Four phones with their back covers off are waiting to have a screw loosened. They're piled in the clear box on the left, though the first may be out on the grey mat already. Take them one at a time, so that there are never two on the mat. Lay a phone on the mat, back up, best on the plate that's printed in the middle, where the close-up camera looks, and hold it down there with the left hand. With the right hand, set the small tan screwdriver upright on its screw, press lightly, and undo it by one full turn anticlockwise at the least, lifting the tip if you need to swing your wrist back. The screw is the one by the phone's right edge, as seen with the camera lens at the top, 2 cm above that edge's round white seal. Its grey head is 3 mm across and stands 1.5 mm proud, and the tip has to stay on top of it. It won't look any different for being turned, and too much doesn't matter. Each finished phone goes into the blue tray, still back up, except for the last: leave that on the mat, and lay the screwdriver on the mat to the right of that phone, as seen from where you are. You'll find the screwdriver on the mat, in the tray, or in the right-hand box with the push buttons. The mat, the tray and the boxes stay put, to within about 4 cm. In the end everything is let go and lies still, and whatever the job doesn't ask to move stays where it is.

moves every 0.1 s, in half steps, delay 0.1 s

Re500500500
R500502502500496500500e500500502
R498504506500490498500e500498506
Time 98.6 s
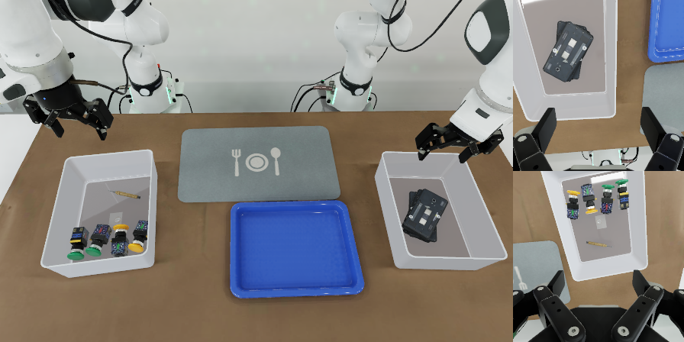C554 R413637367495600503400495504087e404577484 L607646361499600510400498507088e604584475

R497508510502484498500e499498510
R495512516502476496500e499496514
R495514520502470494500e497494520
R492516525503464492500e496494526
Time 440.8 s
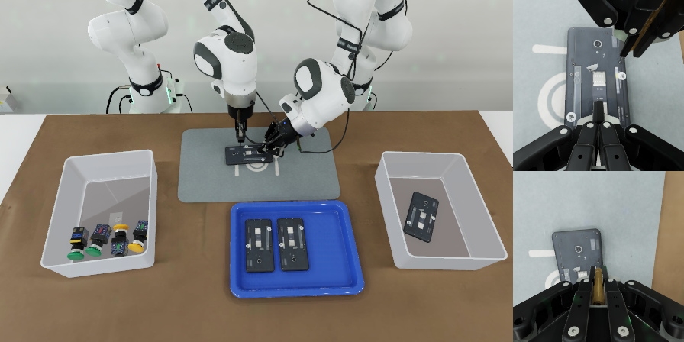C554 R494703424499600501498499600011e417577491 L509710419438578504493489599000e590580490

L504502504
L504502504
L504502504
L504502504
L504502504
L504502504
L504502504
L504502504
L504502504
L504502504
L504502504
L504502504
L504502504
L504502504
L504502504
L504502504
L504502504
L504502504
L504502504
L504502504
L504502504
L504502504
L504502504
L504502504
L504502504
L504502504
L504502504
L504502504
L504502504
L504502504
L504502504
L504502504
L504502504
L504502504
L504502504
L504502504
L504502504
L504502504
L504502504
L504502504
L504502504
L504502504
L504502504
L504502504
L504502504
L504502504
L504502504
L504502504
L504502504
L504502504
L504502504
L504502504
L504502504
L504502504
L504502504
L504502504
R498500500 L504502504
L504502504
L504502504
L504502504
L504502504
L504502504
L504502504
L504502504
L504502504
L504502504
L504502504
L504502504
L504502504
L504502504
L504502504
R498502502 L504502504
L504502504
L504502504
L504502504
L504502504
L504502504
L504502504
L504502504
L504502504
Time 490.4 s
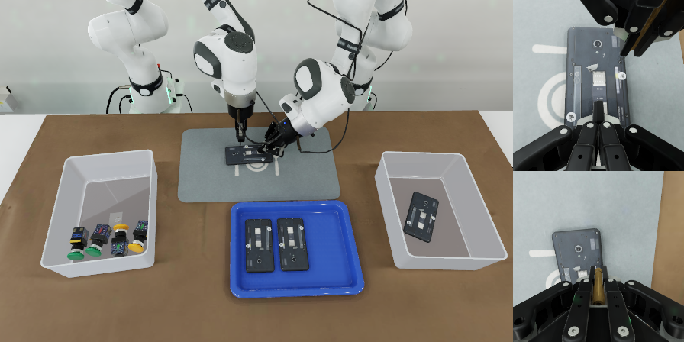C554 R494702424499600501499499600011e417577491 L509710419438578504493489599000e590580490

L504502504
L504502504
L504502504
L504502504
L504502504
L504502504
L504502504
R502500498 L504502504
R502502498 L504502504
L504502504
L504502504
L504502504
L504502504
L504502504
L504502504
L504502504
L504502504
L504502504
L504502504
L504502504
L504502504
L504502504
L504502504
L504502504
L504502504
L504502504
L504502504
L504502504
L504502504
L504502504
L504502504
L504502504
L504502504
L504502504
L504502504
L504502504
L504502504
L504502504
L504502504
L504502504
L504502504
L504502504
L504502504
L504502504
L504502504
R498502500 L504502504
L504502504
L504502504
L504502504
L504502504
L504502504
L504502504
L504502504
L504502504
L504502504
L504502504
L504502504
L504502504
L504502504
L504502504
R500502500 L504502504
L504502504
L504502504
L504502504
L504502504
L504502504
L504502504
L504502504
L504502504
L504502504
L504502504
L504502504
L504502504
L504502504
L504504504
R500502502 L504508504
R498504502 L504508504
R498504504 L504508504
R498504504 L504508504
R496504504 L504508504
R496506506 L504508504
R496506506 L504508504
R496506506 L504508504
R496506506 L504508504
R496506506 L504508504
R496506506 L504508504
R496506506 L504508504
R496506506 L504508504
R496506506 L504508504
R496506506 L504508504
R496506506 L504508504
R496506506 L504508504
R496506506 L504508504
R496506506 L504508504
R496506506 L504508504
R495506508500454500490 L504508504
R493506512502408498490 L504508504
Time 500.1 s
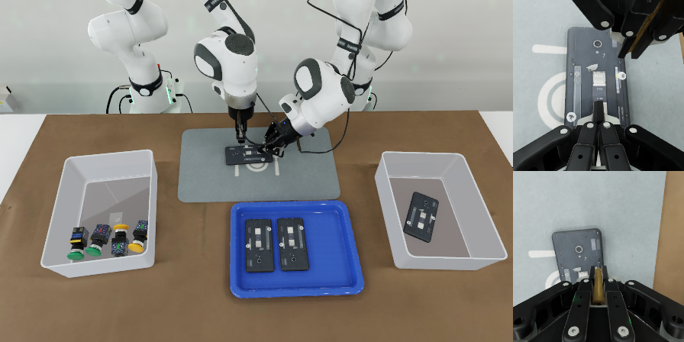C554 R495703424499600501497499600011e417577490 L509710419438578504493489599000e590580490

R493506512502370498490 L504508504
R493506512502358498490 L504508504
R493506512502392498490 L504508504
R491506509502388498490 L504508504
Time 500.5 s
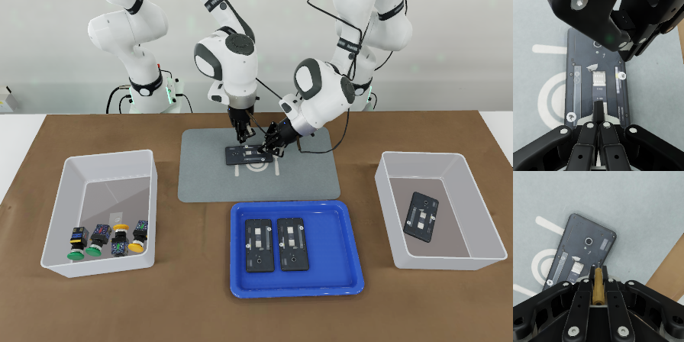C554 R495703424499600501437499577011e417577490 L509710419438578504493489599000e590580490

R491506509502378498490 L504508504
R491506509502358498490 L504508504
R489506507502354498490 L504508504
R491506507502392498490 L504508504
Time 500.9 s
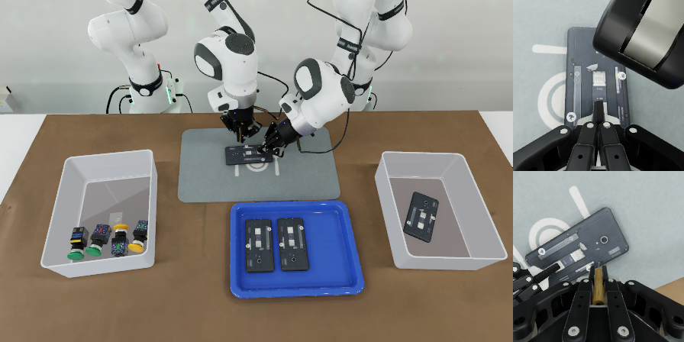C554 R494703425499600501403499523011e417577491 L509710419438578504493489599000e590580490

R492506505502390498490 L504508504
R492506505502378498490 L504508504
R492506505502358498490 L504508504
R492506503502354498490 L504508504
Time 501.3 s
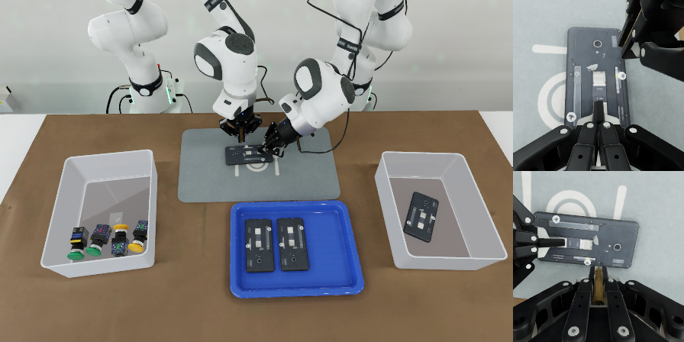C554 R494703425499600501407500463011e417577491 L509710419438578504493489599000e590580490

R492506503502392498490 L504508504
R492506503502390498490 L504508504
R494506504502378498490 L504508504
R494506502502360498490 L504508504
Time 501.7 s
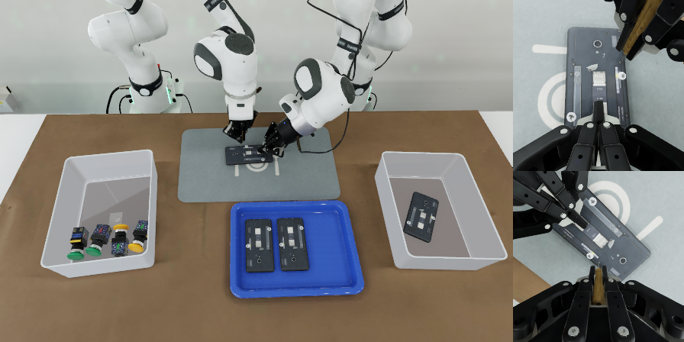C554 R494703425499600501446501416011e417577491 L509710419438578504493489599000e590580490

R494506502502350498490 L504508504
R496506502502352498490 L504508504
R496506502502390498490 L504508504
R498506502502388498490 L504508504
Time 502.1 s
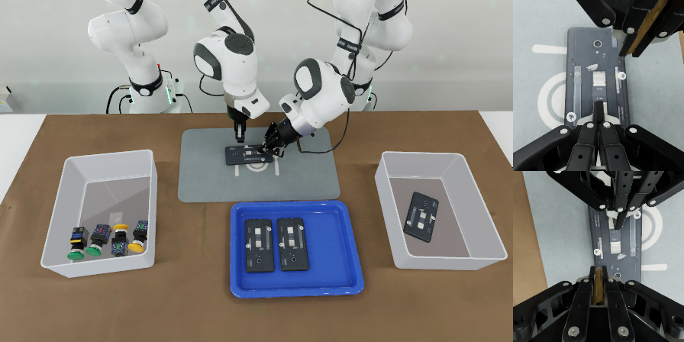C554 R494703424499600501515502401011e417577491 L509710419438578504493489599000e590580490

R498506504502424498490 L504508504
R498506504502450498490 L504508504
R498506504502478500490 L504508504
R498506504502488500490 L504508504
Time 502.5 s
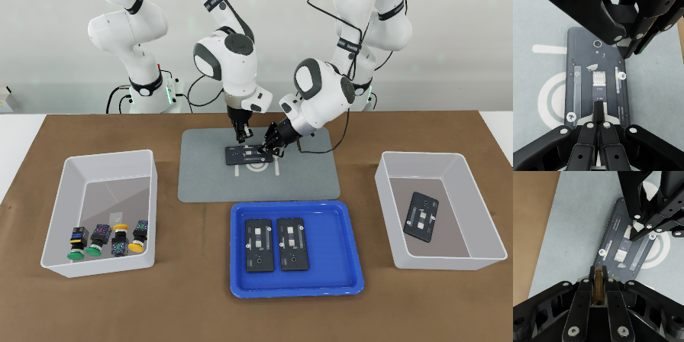C554 R494703424499600501543502410011e417577491 L509710419438578504493489599000e590580490

R498506504502494500490 L504508504
R498506504 L504508504
R498506504 L504508504
R498506504 L504508504
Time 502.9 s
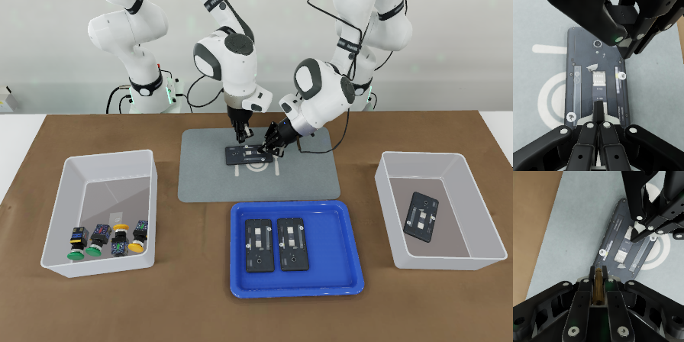C554 R494703424499600501545502411011e417577491 L509710419438578504493489599000e590580490

R498506504 L504508504
R498506504 L504508504
R498506504 L504508504
R498506504 L504508504
R498506504 L504508504
R500502502 L504504504
R502500498 L504502504
R502498498 L504502504
R502494498 L504502504
R502492498 L504502504
R502490498 L504502504
R502490498 L504502504
R502490498 L504502504
R502490498 L504502504
R502490498 L504502504
R502490498 L504502504
R502490498 L504502504
R502490498 L504502504
R502490498 L504502504
R502490498 L504502504
R502490498 L504502504
R502490498 L504502504
R500490498 L504502504
R502490498 L504502504
R502488498 L504502504
R502488498 L504502504
R502488498 L504502504
R500488498 L504502504
R502488498 L504502504
R500488498 L504502504
R502488498 L504502504
R502488498 L504502504
R500488498 L504502504
R500488498 L504502504
R502488498 L504502504
R502488498 L504502504
R500488498 L504502504
R502488498 L504502504
R502488500 L504502504
R502488500 L504502504
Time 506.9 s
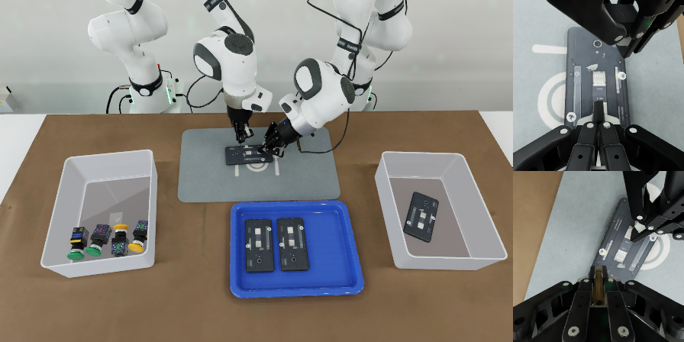C554 R493703424498600502546502411011e417577491 L509710419438578504493489599000e590580490

R504490502 L504502504
R504494502 L504502504
R502496504 L504502504
R500498504 L504502504
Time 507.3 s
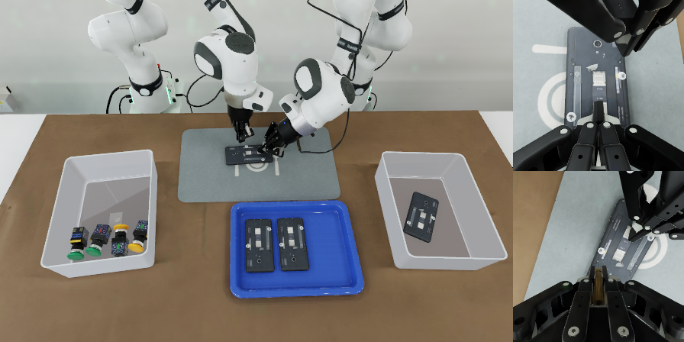C554 R494702423498600502547503412011e417577491 L509710419438578504493489599000e590580490

L504502504
L504502504
L504502504
L504502504
L504502504
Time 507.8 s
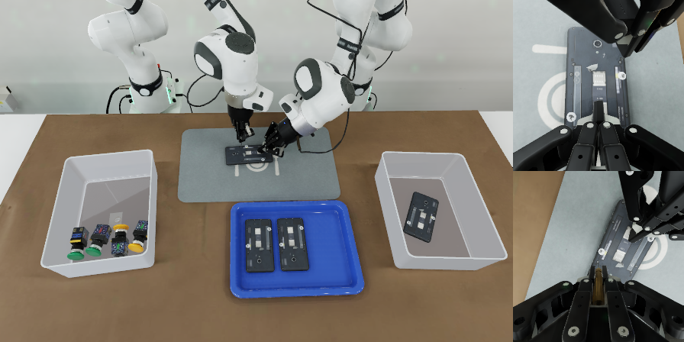C554 R494702424499600502546503411011e417577491 L509710419438578504493489599000e590580490

L504502504
R498474502 L504492504
R498448502 L504482504
R482424501504520496490 L504472504500500498540
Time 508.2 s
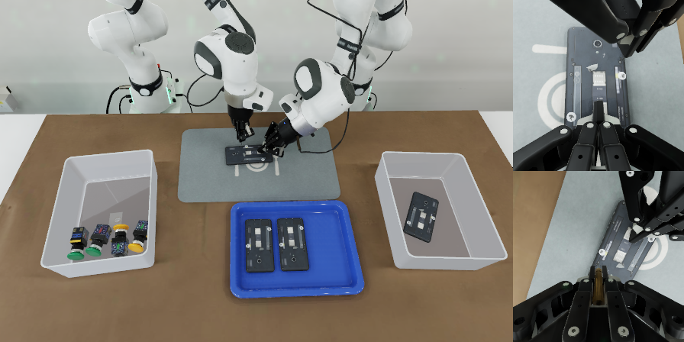C554 R494701424499600503546503411011e416577492 L509710419438579504493489599000e590580490

R468410502508542495490 L504460504500500500540
R448430500513566491490 L496456502498500494540
R436456501515582491490 L488452499497500488540
R428482503517590491490 L474456498494498479540
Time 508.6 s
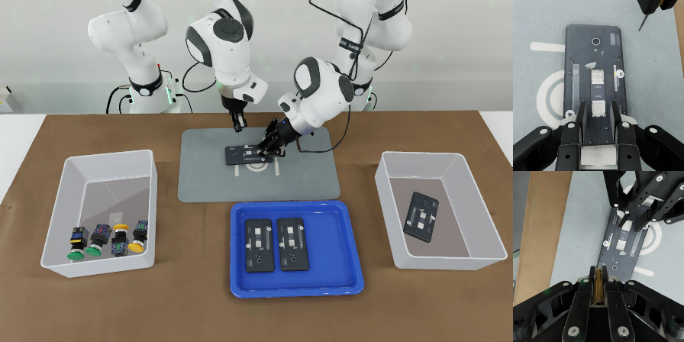C554 R490689425505599510524509403011e412575498 L510709419443582506494488599041e590580491

R421500506521594492490 L458458493490498473540
R419506508521594494490 L446462492486498469534
R419504508521596494490 L441466490486498467520
R421502508521596494490 L441472486488496467508
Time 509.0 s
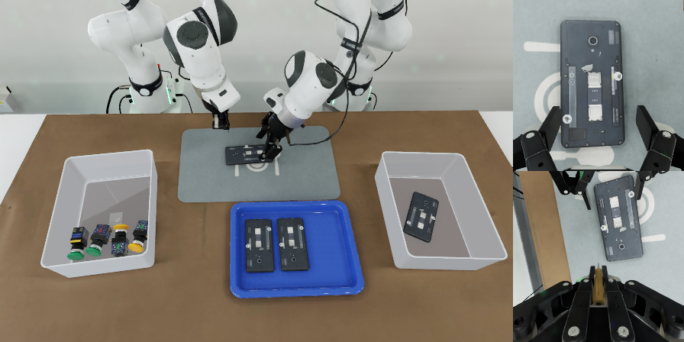C554 R482688425516597517485519403011e408575503 L507709420457590504493492599083e589579492

R421500510521596494490 L441480482488496467500
R421500510521596494490 L451494478492496479500
R419500510521596494490 L461506479497496490500
R419500510521598494490 L477504482
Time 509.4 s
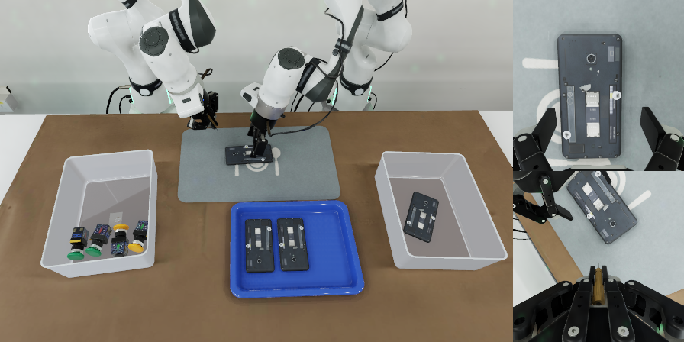C554 R473688426529594519446533423011e404574510 L501709420474596499491499600087e586580490

R419500508521598494490 L488494479
R419500506519598493490 L488482479
R419502504519596493490 L487474481
R431502505514580497490 L485472483
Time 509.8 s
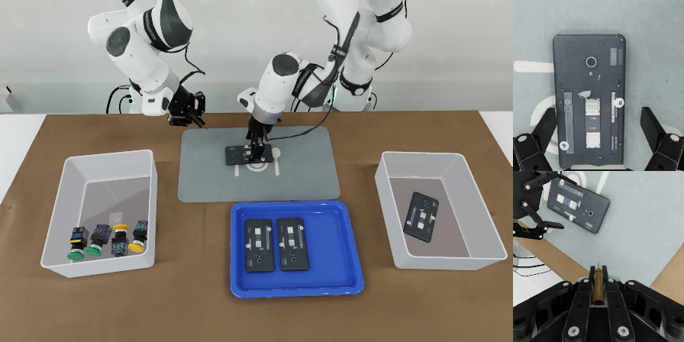C554 R462687427544589513418545465011e400576520 L500712420475597500491498600087e584582487

R442504504510564499490 L487472485
R460504501506542500490 L489476487
R472504498502528502490 L494482494
R480504497500518504490 L500488500
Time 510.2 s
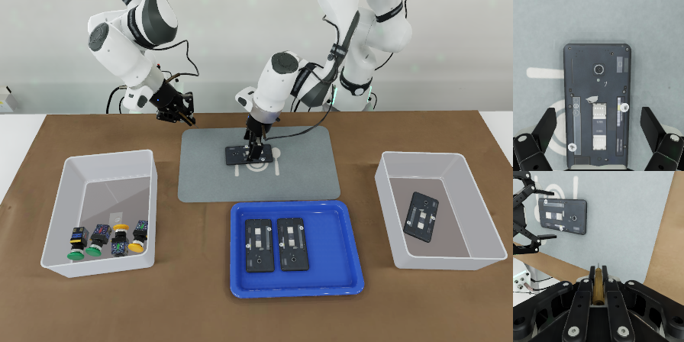C554 R457687428548587508414549485011e398577526 L498710418474597498490499600087e584582487

R482506495500512504490 L504494504
R484506495498510504490 L506496504
R484506495498510504490 L506496504
R486506495498508504490 L506496504
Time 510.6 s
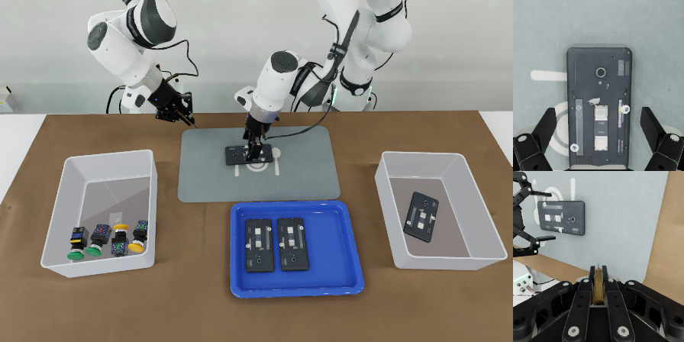C554 R456687428548587507413549489011e398577527 L498709417474596498490499599087e584582488

R490502499498506504490 L506498504
R494500500 L504500502
L504502502
L504504502
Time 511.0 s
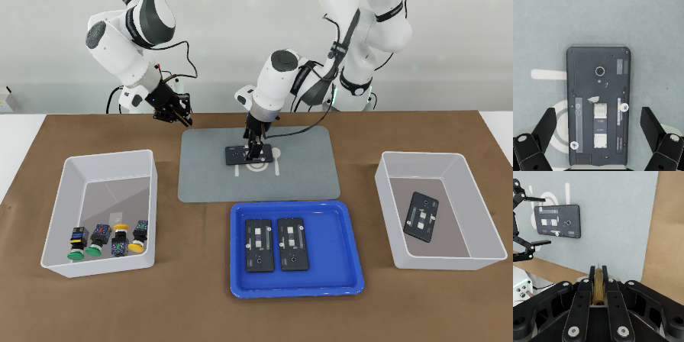C554 R455687427548588505413548492011e398578528 L498708418474597498490499600087e584582488

L504504502
L504502502
hold
hold
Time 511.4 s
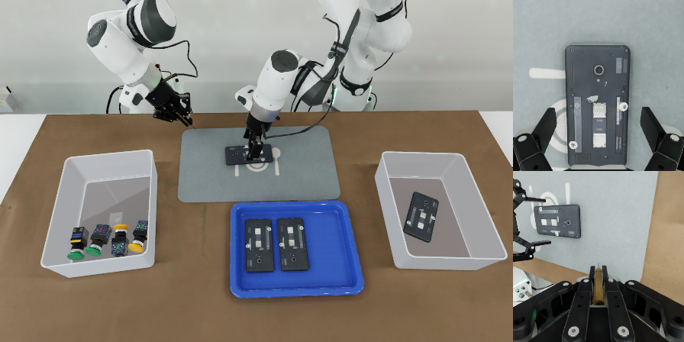C554 R455687427547588504412547491011e398578529 L498708418474597498490499600087e584582488

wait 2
L500504498
L500512498
L498518498
L498522498
L496526496
L494530494
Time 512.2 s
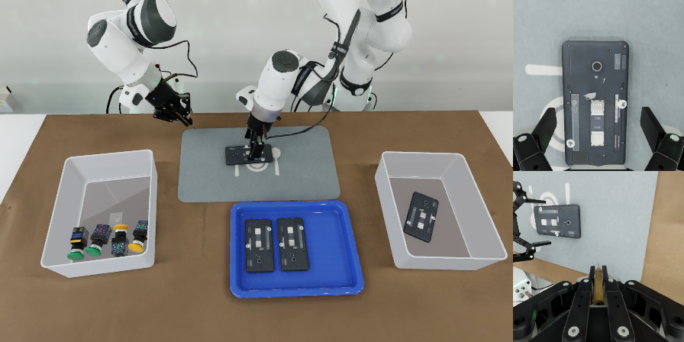C554 R455687427547588504412547491011e398578529 L500710419475597498490499599087e584582488

L490532493
L488534493
L488530493
L486524493
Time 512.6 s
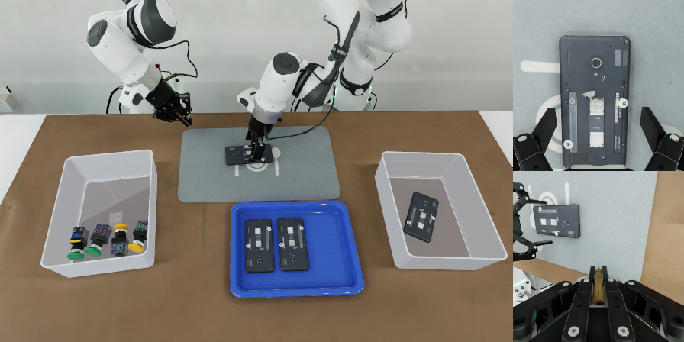C554 R455687427547588504412547491011e398578529 L500712419475597498489499599087e584582488

L486518493
L486516493
L486514493
L486514493
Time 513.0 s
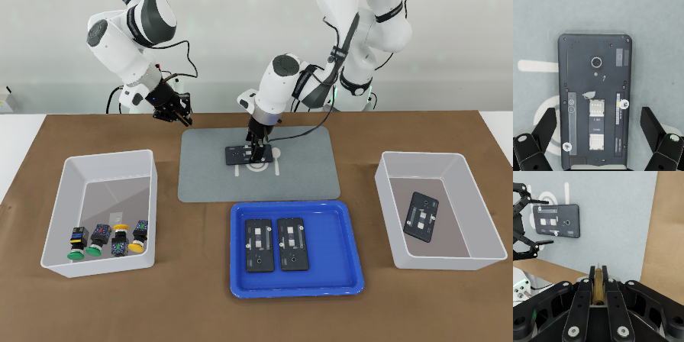C554 R455687427547588504412547491011e398578529 L500713419475597498489499599087e583582487

L486514493
L488510495
L488504495
L490500495
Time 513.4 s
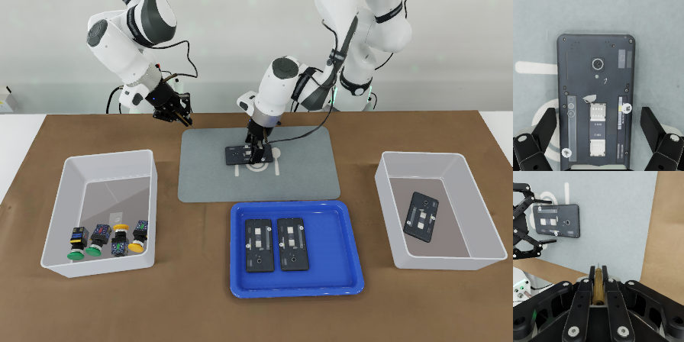C554 R455687427547588504412547491011e398578529 L499715418475597498489499599087e583583485

L492496495
L496496498
hold
hold
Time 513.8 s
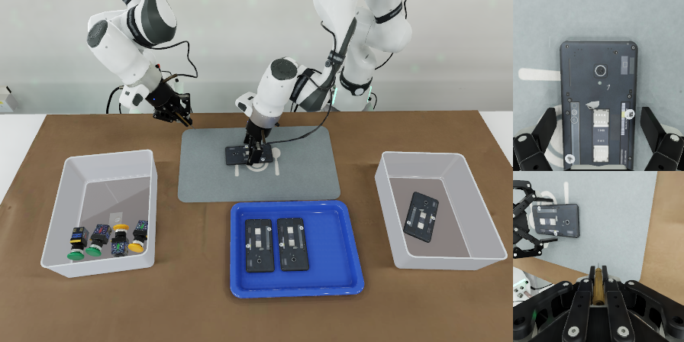C554 R455688428547588505412547491011e398578529 L498715417474597498490500600087e582583485

L502500504
L502500504
L502500502
L504500502
L504500502
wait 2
L502498500500500500460
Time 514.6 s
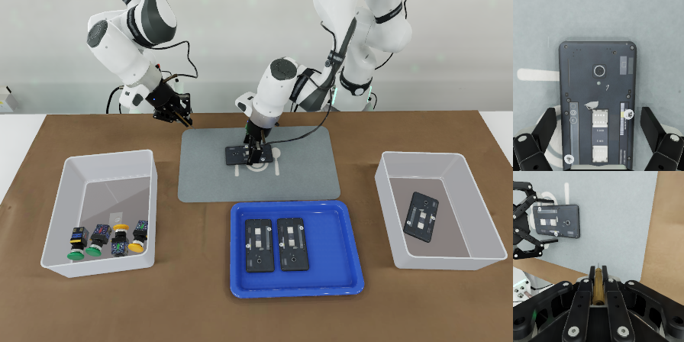C554 R455687427547588505412547491011e398578529 L498715418474597498490499600087e582583485

L502498500500500500460
L502498500500500500460
L502498500500500500460
L502498500500500500460
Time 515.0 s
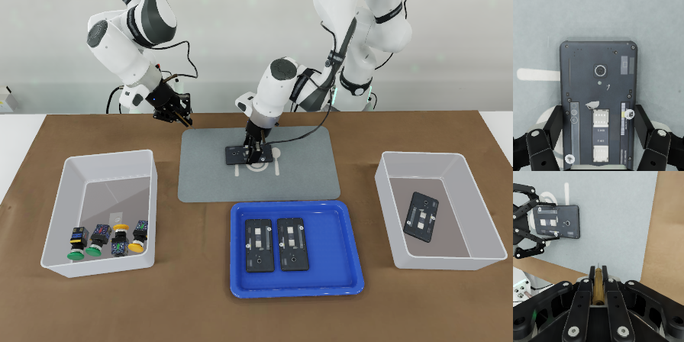C554 R455687427547588505412547491011e398578529 L498715418474597498490499600075e582583485

L502498500500500500460
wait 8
L502474500
L502448500
L509402485498492500490
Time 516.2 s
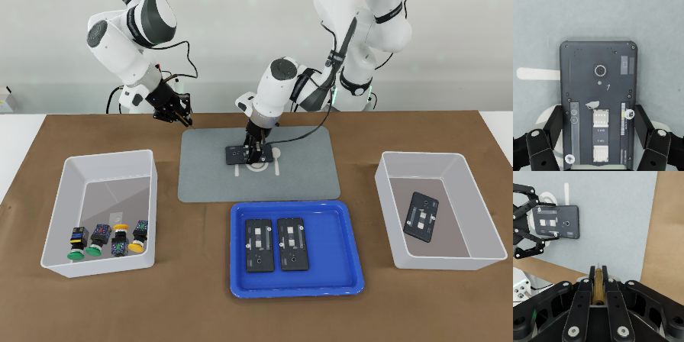C554 R455687427547588505412547491011e398578529 L499714418475597499491499600075e583582486

L516364471498484500490
L545382429498460500490
L574414395498440500490
L596460367496426498490
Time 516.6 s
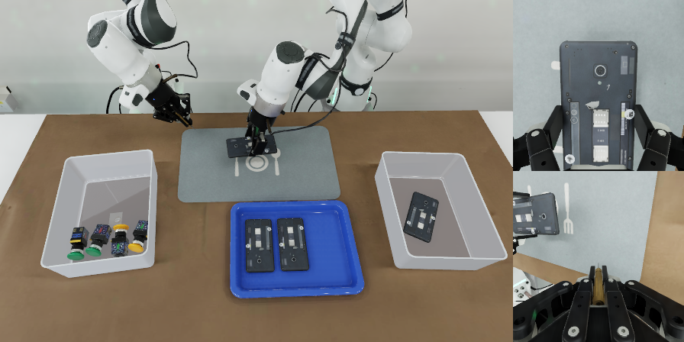C554 R455687427547588505412547491011e398578529 L503696411473596496477498597075e588580491

L603494353498420496490
L599508349498418496490
L590510344498418496490
L582512340496418496490
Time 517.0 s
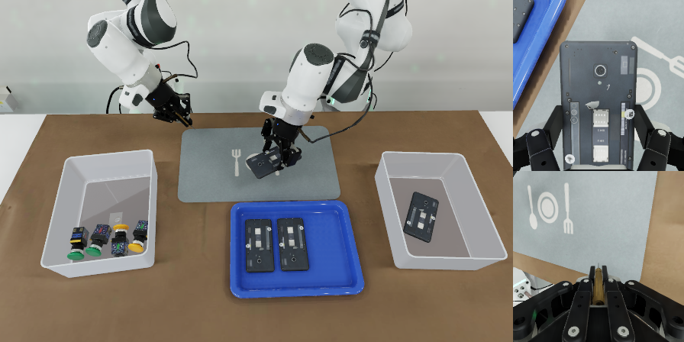C554 R455687427547588505412547491011e398578529 L521694391478597487440497580075e591580489

L580512336496418496490
L581512334496418498490
L583512332496418498490
L585514332496418496490
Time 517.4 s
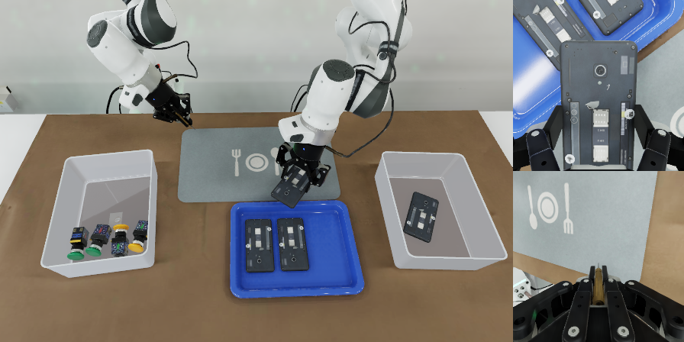C554 R455687427547588505412547491011e398578529 L536694370485597479413497549075e590583481

L587514334496418494490
L580524341498422494490
L573536349496428494490
L546568387496450494490
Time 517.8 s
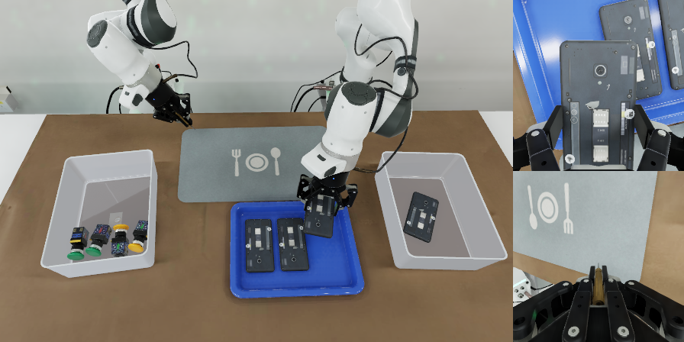C554 R455687427547588505412547491011e398578529 L551695349494597476401497511075e588589470

L524598422497468492490
L501598454497484492490
L492582467494492494490
L490548473492496495490
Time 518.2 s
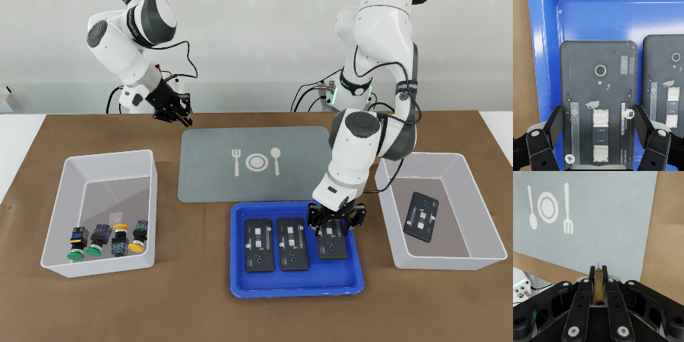C554 R455687427547588505412547491011e398578529 L555707342498597478400498498075e585595462

L492522477492496495490
L492506479492496495490
L491502481494496496490
L491504483494498496490
